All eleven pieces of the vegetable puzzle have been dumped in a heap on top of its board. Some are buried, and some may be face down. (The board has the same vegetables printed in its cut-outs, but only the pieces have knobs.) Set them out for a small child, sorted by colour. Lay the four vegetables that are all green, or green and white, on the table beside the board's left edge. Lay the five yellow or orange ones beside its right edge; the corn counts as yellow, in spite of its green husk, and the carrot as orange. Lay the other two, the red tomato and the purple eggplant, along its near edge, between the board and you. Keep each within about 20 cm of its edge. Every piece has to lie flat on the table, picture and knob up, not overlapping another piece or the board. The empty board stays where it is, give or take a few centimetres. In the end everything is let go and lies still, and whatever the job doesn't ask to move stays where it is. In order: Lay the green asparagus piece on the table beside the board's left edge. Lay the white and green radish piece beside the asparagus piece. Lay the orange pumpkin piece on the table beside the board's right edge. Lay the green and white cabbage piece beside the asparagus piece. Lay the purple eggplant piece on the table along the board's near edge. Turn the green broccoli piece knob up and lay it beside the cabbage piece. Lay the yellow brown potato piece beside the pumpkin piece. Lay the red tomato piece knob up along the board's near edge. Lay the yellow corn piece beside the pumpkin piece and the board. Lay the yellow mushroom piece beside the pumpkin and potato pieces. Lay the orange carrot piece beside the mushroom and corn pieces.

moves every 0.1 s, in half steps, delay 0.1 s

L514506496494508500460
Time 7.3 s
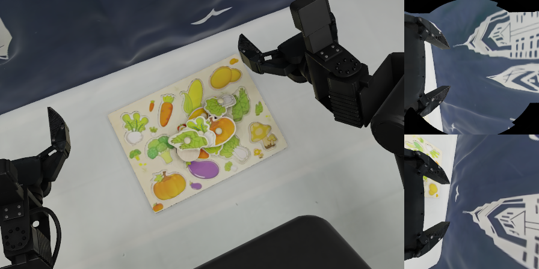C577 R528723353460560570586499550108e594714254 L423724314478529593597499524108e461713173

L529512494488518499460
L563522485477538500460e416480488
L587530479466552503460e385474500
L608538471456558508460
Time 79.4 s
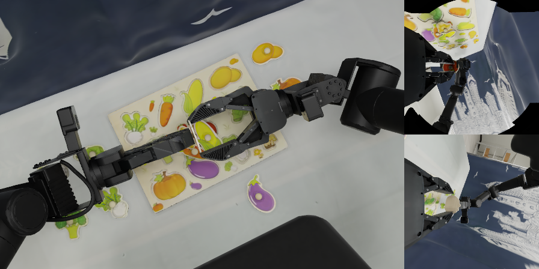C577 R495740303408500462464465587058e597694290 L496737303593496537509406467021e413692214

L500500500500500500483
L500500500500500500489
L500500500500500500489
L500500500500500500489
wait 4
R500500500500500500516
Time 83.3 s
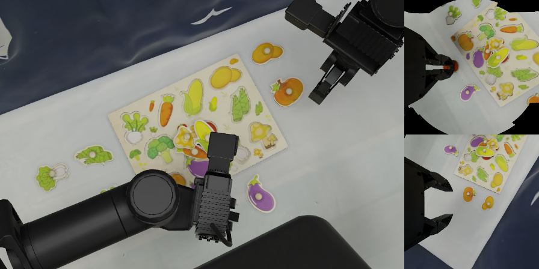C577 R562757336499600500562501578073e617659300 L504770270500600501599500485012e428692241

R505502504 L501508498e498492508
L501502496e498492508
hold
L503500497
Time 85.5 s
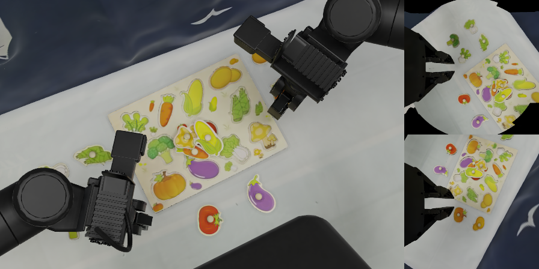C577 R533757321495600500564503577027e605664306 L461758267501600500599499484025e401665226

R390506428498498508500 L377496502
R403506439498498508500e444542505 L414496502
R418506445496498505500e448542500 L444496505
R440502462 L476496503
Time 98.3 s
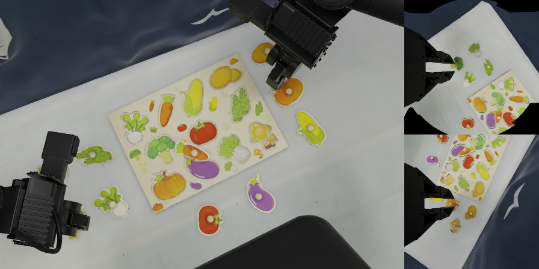C577 R534758333500600501564499577026e596663309 L441758267500600500599500485025e396659216

R403504391498496501500
R401502388
R403500391
R411502397
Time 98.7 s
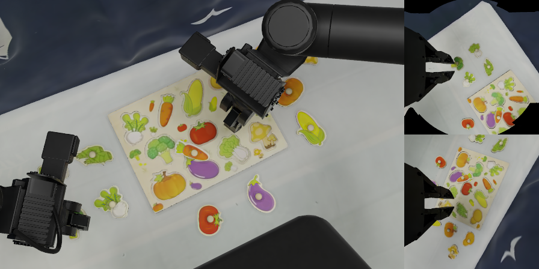C577 R517758315500600501564500577026e589668310 L441758267500600500599500485025e396659216

R420502408
R444500434498498501500
R465498456
R487500482
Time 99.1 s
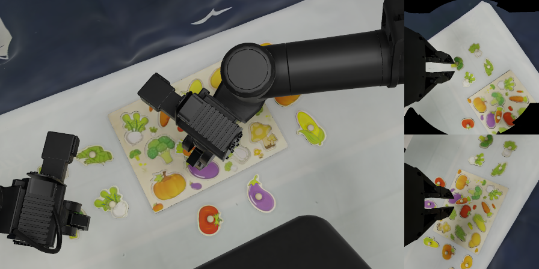C577 R503759300499600500563501578026e579673310 L441758267500600500599500485025e396659216

R496498491
hold
hold
hold
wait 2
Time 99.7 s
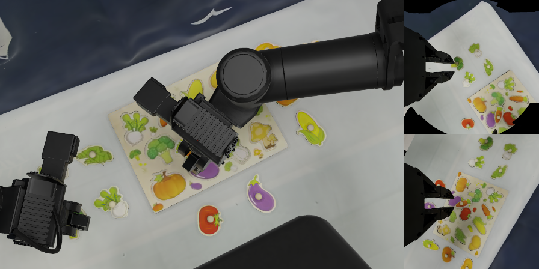C577 R502759298499600499563501578026e578674309 L441758267500600500599500485025e396659216

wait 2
R494506505
R490512507
R479526515
R472540519e462502501
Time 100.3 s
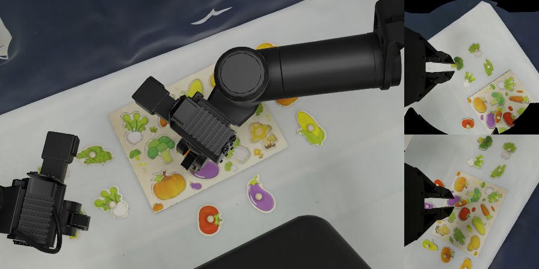C577 R499761300498600499563502578026e575674309 L441758267500600500599500485025e396659216

R479544515e465504498
R488540511
R496532505
R501526498
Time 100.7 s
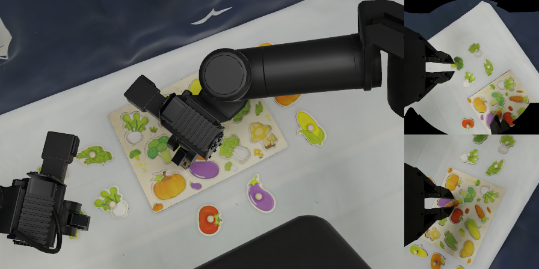C577 R496767302498600499563501578026e571675309 L441758267500600500599500485025e396659216

R501514498
R501506498
hold
hold
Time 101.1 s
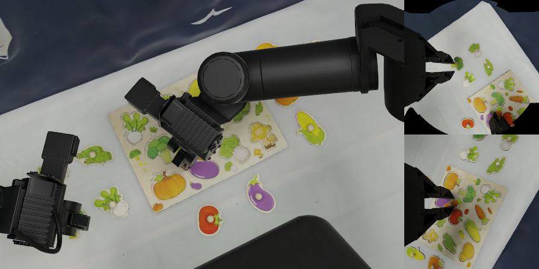C577 R496770302499600499563501578026e570676308 L441758267500600500599500485025e396659216

R500502500500500500474
R500502500500500500474
R500502500500500500482
R500502500500500500489
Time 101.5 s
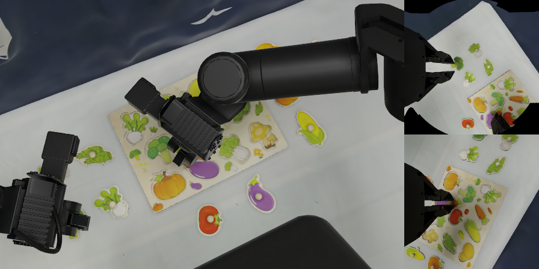C577 R496770302499600499563501578012e570676308 L441758267500600500599500485025e396659216

R500502500500500500489
R500502500500500500489
R500488500
R500474500
R522450511
R543432525
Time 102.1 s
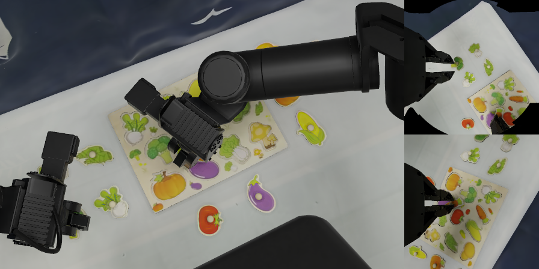C577 R498766301499600498562502578012e574674309 L441758267500600500599500485025e396659216

R583454545
R609482556
R628498562
R624496559502502499490
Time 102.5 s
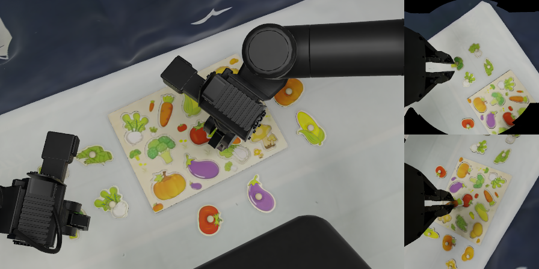C577 R515761309499600499562502578012e588669310 L441757267500600500599500485025e396659216

R624496559
R623496557
R626496560e581484465
R624498559e573484463
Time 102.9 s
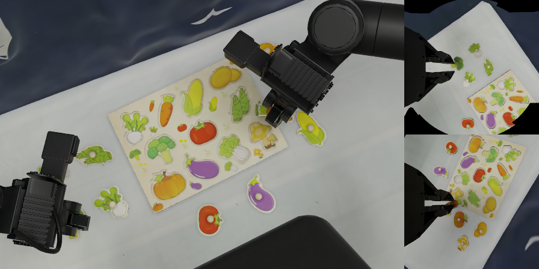C577 R540761321500600500562501578012e606663305 L441757267500600500599500485025e396659216

R622508554
R620512554
R587530538
R552546523
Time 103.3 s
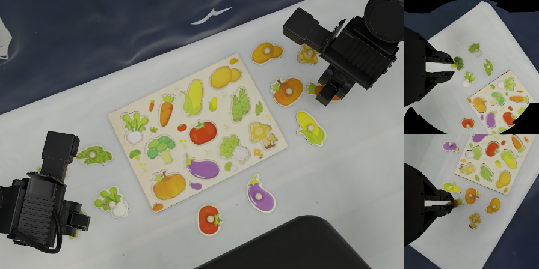C577 R566764333500600500563500578012e618661299 L441757267500600500599500485025e396659216

R517542505
R507532498
R496514499
R499504498
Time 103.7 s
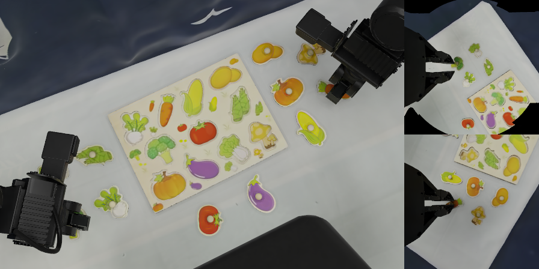C577 R568771333500600500563500578012e618662298 L441757267500600500599500485025e396659216

R498500499
hold
R498500499501500498515
R498500499501500498515
R498486499500500500513
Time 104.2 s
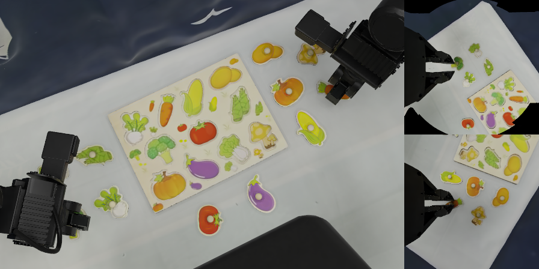C577 R568771333500600500563500578017e618662298 L441757267500600500599500485025e396659216

R502474501500500500505
R501446504
R496426507
R495434511
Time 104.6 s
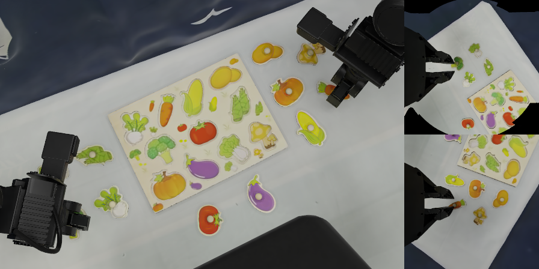C577 R568763332501600499563501578025e619659298 L441757267500600500599500485025e396659216

R497452512
R498476506
R498488506
R499496502
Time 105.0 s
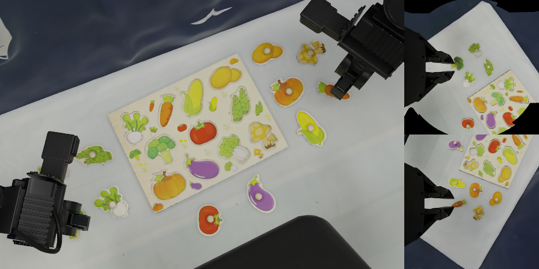C577 R568757333500600500563500578025e621657297 L441757267500600500599500485025e396659216

R499496502
R499496502
R499496502
R499496502
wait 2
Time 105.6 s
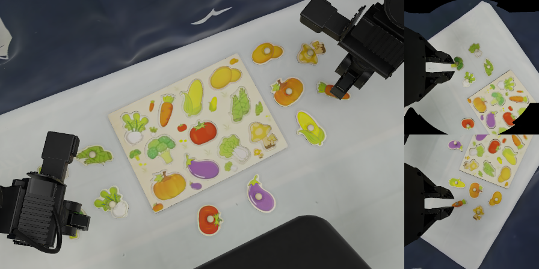C577 R568757333500600500563500578025e621657297 L441757267500600500599500485025e396659216

hold
hold
hold
hold
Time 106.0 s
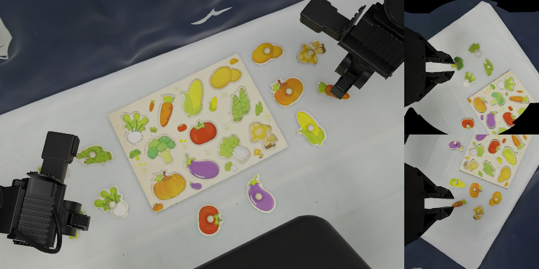C577 R568757333500600500563500578025e621657297 L441757267500600500599500485025e396659216

hold
hold
hold
hold
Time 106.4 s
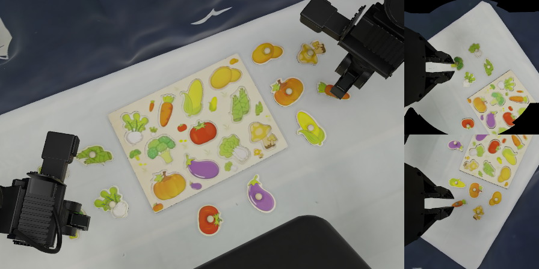C577 R568757333500600500563500578025e621657297 L441757267500600500599500485025e396659216

hold
hold
hold
hold
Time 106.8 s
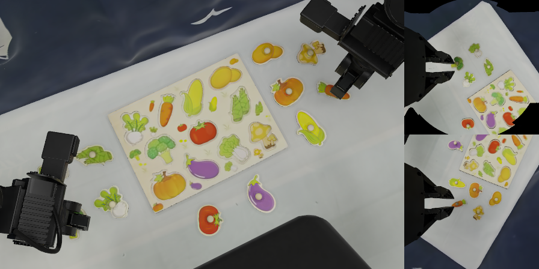C577 R568757333500600500563500578025e621657297 L441757267500600500599500485025e396659216

done
